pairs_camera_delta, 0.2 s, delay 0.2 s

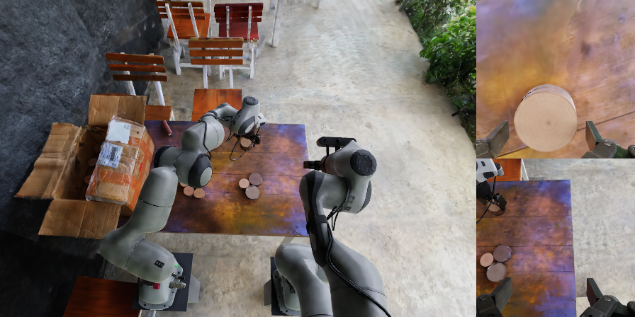R 317 30 1019, 1 5 100, 100 4 -1, 88. L 47 -85 1486, -2 50 86, 93 32 -17, 88. Camera 1277, 1 -50 -86

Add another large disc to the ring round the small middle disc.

R: grip=+1 | L: position x=+2 y=-4 z=+7 rotation rx=-0.4 ry=+0.4 rz=+0.4
